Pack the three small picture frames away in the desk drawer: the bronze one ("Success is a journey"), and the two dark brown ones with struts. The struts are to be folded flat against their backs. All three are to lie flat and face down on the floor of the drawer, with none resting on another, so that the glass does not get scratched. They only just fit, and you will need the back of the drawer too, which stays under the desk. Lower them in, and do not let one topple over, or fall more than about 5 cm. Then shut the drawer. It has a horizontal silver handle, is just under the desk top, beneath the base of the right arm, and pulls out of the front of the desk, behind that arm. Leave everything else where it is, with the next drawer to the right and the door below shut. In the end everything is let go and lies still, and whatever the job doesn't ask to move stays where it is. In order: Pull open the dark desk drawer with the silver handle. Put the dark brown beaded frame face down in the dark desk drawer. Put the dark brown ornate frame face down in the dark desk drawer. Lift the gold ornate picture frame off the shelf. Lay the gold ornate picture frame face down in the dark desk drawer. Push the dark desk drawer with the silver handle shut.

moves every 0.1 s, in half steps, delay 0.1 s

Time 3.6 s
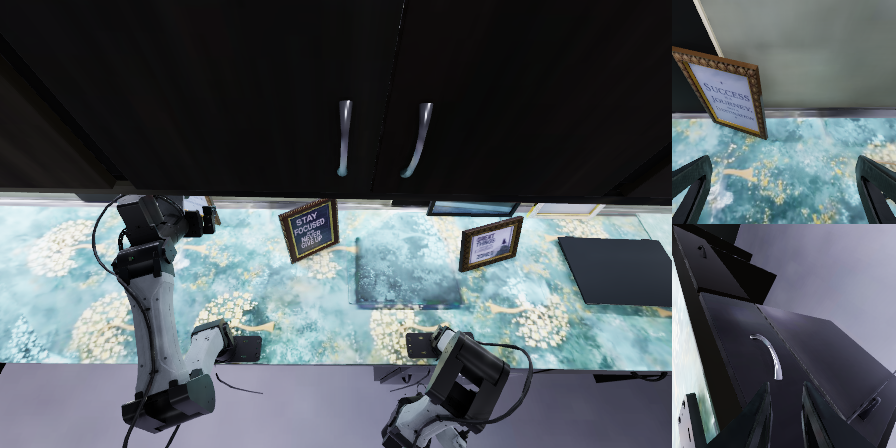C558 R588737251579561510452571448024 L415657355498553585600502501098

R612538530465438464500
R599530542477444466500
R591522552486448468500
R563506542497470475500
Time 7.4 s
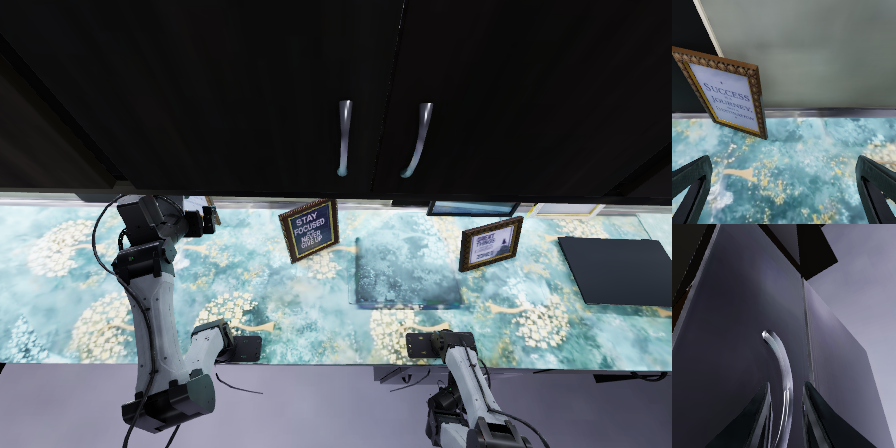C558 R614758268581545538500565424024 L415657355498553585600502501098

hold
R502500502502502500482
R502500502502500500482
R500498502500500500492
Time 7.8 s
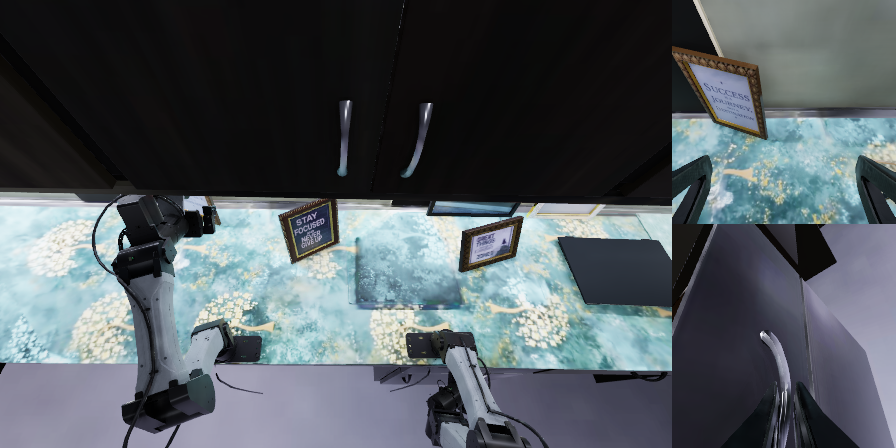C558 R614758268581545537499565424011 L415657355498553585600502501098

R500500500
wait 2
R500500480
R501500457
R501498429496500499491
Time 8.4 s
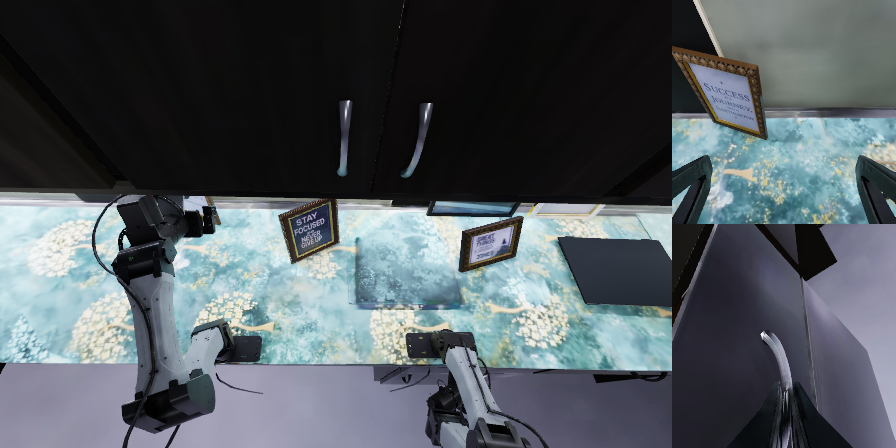C558 R614758268581545537499566424009 L415657355498553585600502501098

R502496404493500496491
R502496416491502496491
R501496410487502495491
R502494404484502497491
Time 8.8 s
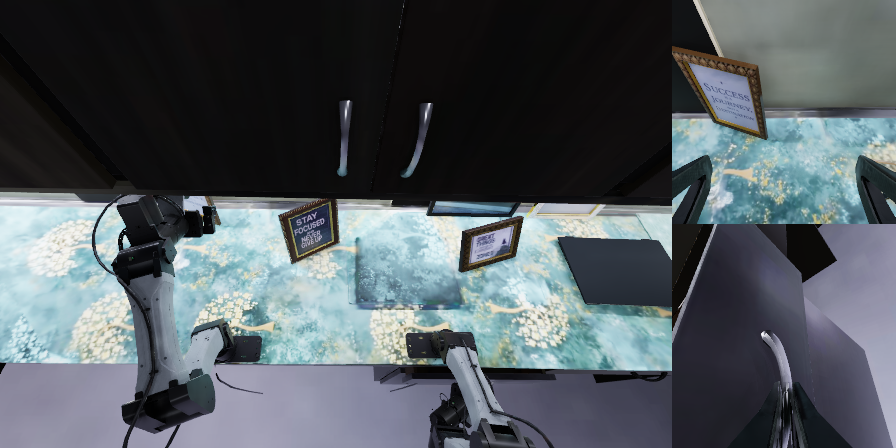C558 R614758260581544539499568427009 L415657355498553585600502501098

R501494400484502497491
R502494388482502496491
R502494384481502494491
R502494386481502494491
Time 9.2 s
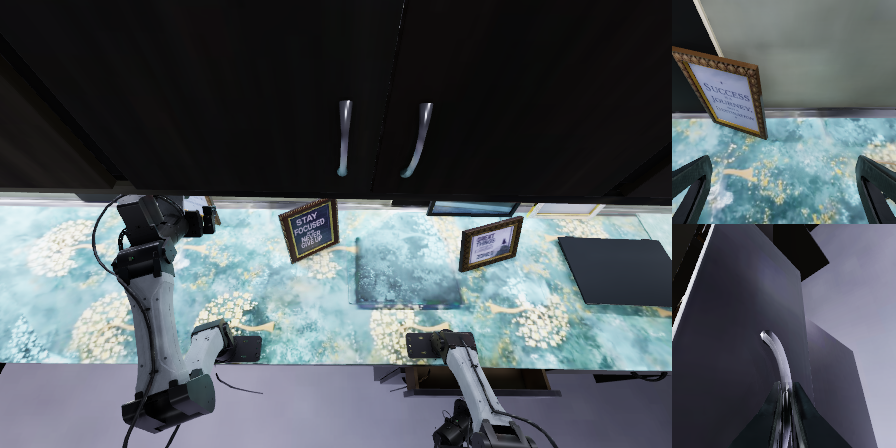C558 R614758248580545539498568426009 L415657355498553585600502501098

R502494384479502493491
R503494380477502493491
R503494380475502493491
R502494376473502492491
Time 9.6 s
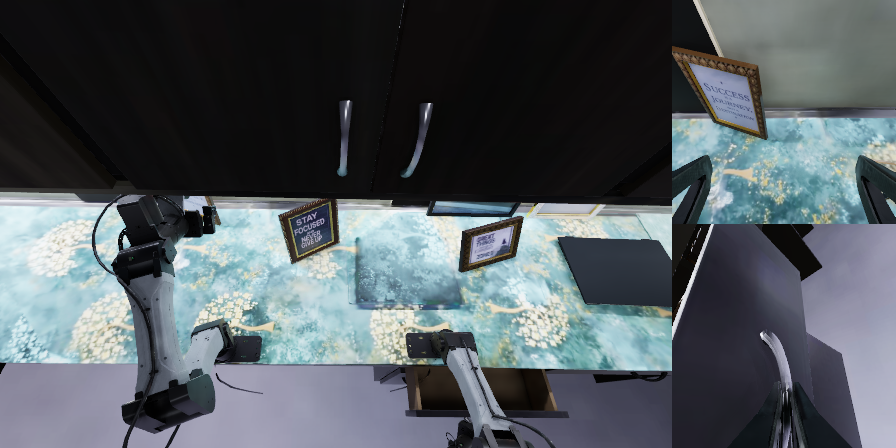C558 R614758235580546539498567426009 L415657355498553585600502501098

R503494372471502494491
R503494372471502494491
R504496368467500493491
R502496365465500492491
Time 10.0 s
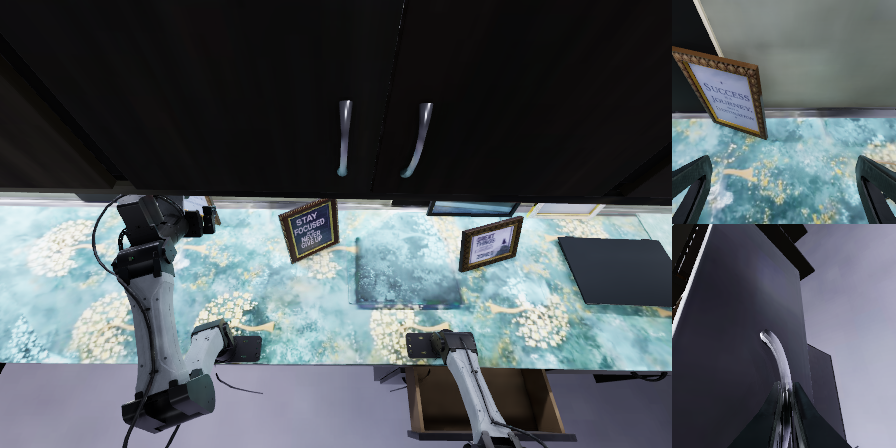C558 R614758224580546539497567426009 L415657355498553585600502501098

R503496372465500492491
R503496370461500492491
R504498368459500491491
R503498392461500492491
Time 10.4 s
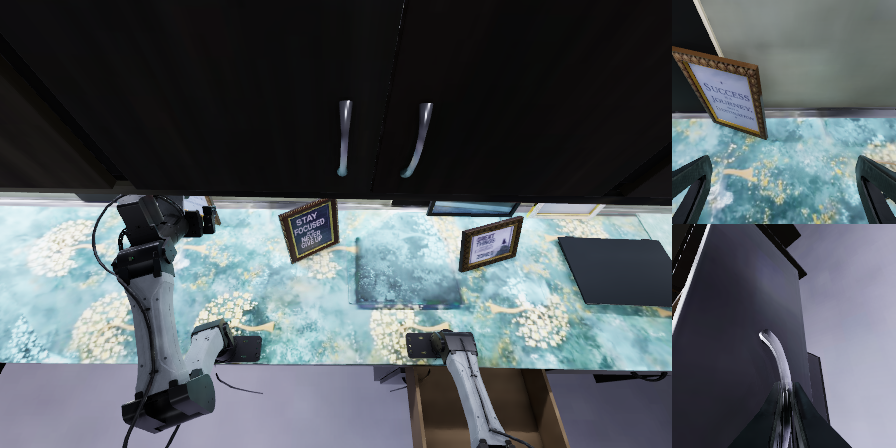C558 R614758210580547538497566425009 L415657355498553585600502501098

R504498396459500491491
R503498398459500491491
R504498395459498489491
R504498395459498489492
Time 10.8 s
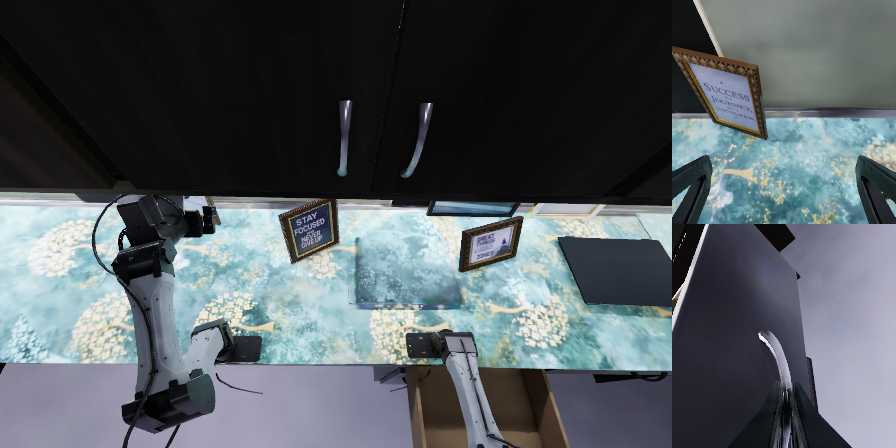C558 R614758200580548537496565424009 L415657355498553585600502501098

R504498407461498490504
R504500417459498489490
R504500425457498489500
R503502427457498491492
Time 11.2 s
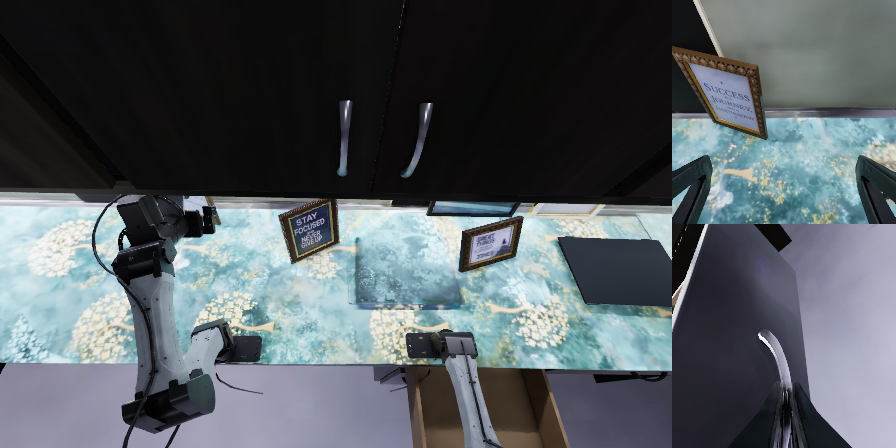C558 R614758193579549536496564423009 L415657355498553585600502501098

R503504427455498490492
R504504425453498490492
R504504425453498490492
R504504423453498490492
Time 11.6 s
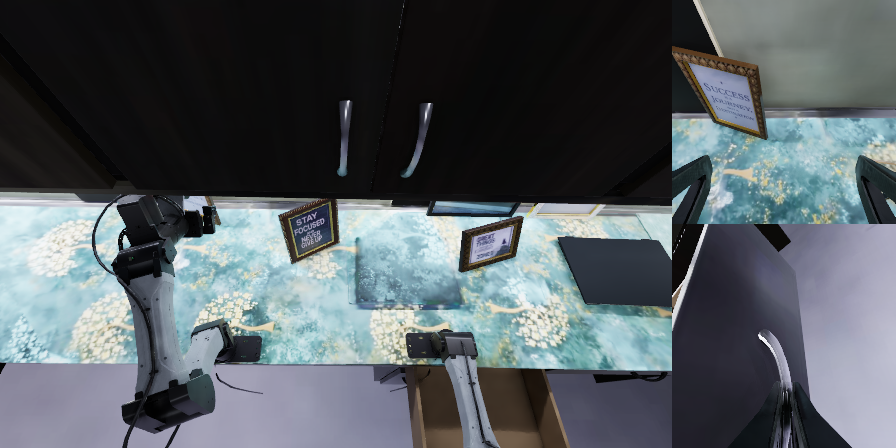C558 R614758191579549536496564423009 L415657355498553585600502501098

R503504427453498490492
R505504431453498490492
R503504437455498490504
R503504439455498488490
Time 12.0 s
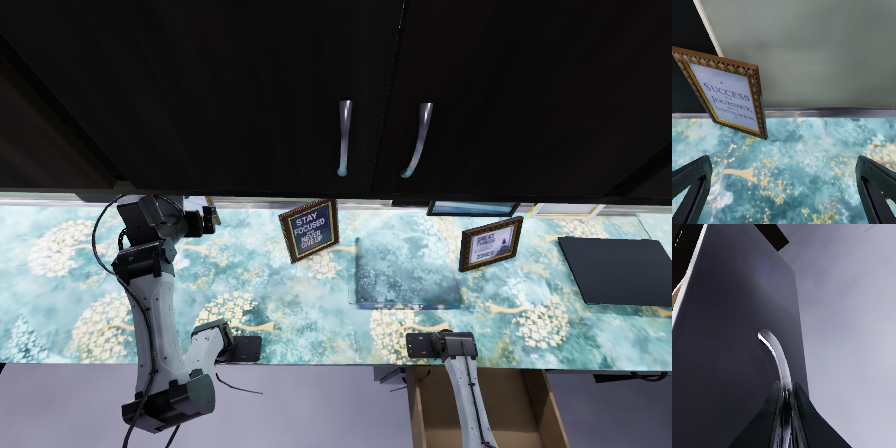C558 R614758189579549535496563422009 L415657355498553585600502501098

R503504439455498488500
R503504439455498488504
R504504444457498491490
R503504449459498489500
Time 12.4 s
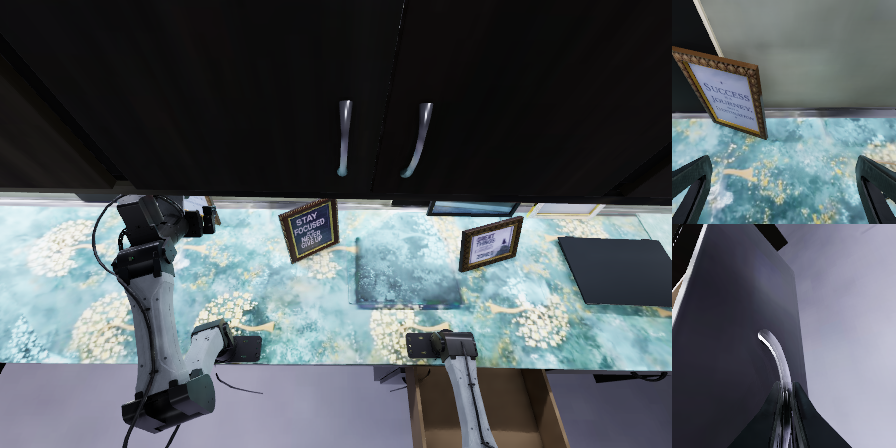C558 R614758188579550535496562422009 L415657355498553585600502501098

R503506456463498490491
R502506462467496493491
R504506462467496493491
R504506462469498493491
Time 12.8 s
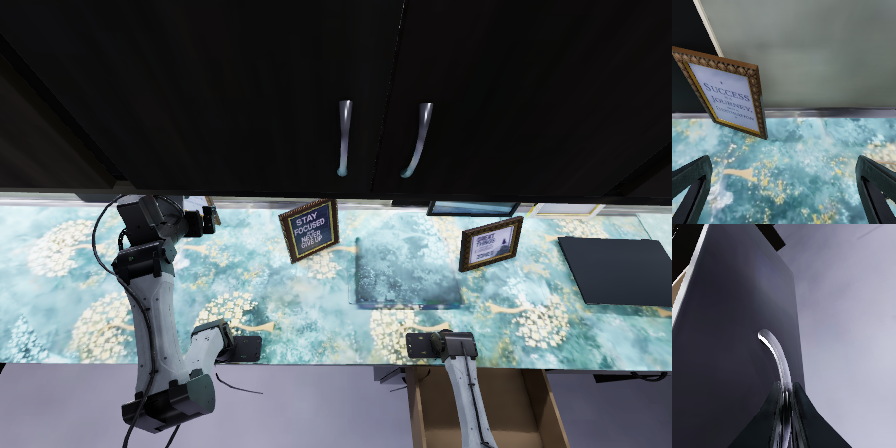C558 R614758186580550533497559419009 L415657355498553585600502501098

R504506464471498494491
R504506464473500494491
R506506464473500494491
R506506464475500495491
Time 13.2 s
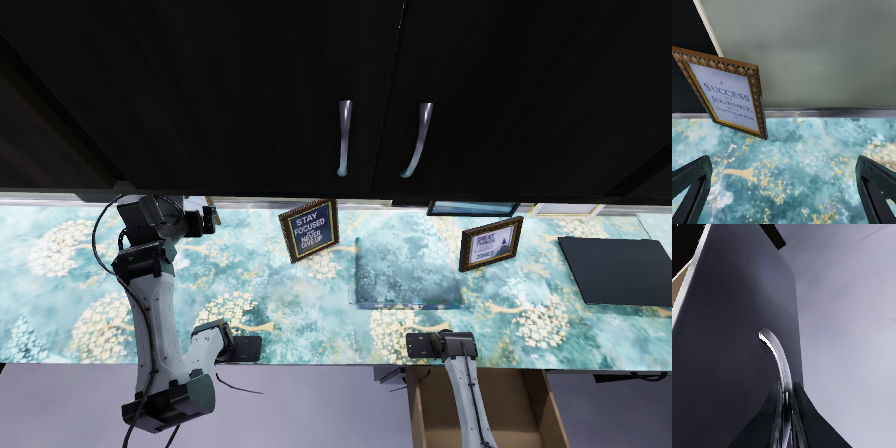C558 R614758186580550533498557418009 L415657355498553585600502501098

R506506464475502495491
R505506468477502495514
R504506472477502495510
R500480473482504498508
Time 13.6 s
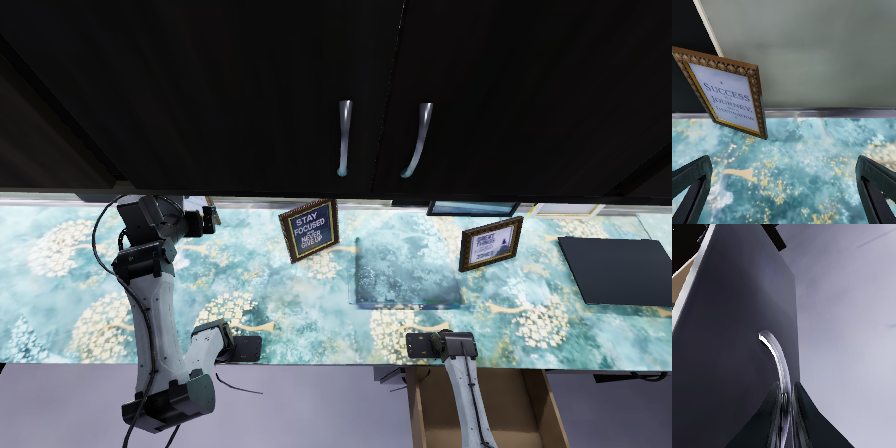C558 R615758184582549530502550413016 L415657355498553585600502501098

R485452495506506510500
R469422530537512520500
R459400548556518524500
R439394567566530526500
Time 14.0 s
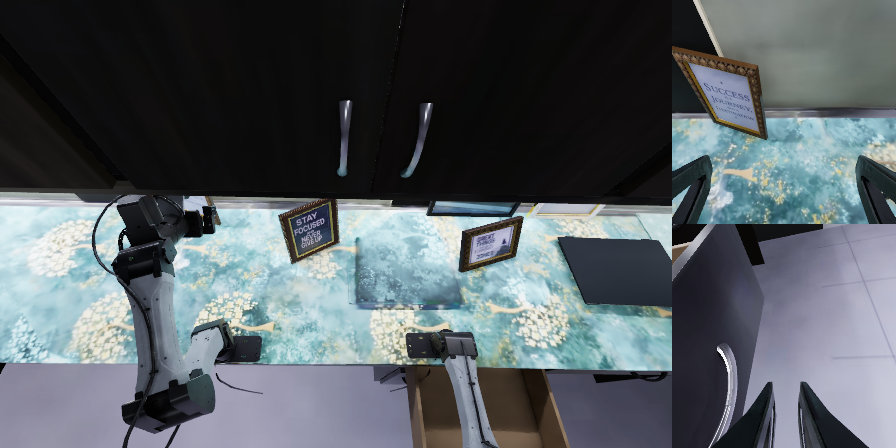C558 R616754173586549515506520402019 L415657355498553585600502501098

R422398579574540528500
R402404612584550528500
R393406628586556529500
R385412655589560525500
